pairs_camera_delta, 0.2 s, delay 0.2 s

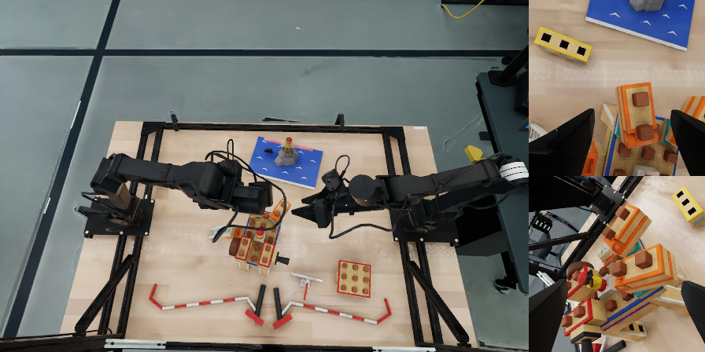R 101 80 846, -90 12 43, 38 -27 88, 77. L -54 52 845, 26 4 96, 96 -5 -26, 52. Camera 1034, 0 -42 -91

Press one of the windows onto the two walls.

R: position x=+0 y=+0 z=+0 rotation rx=+0.0 ry=+0.0 rz=-0.1 grip=+1 | L: position x=-8 y=-20 z=+12 rotation rx=-4.9 ry=-1.5 rz=-7.3 grip=+1
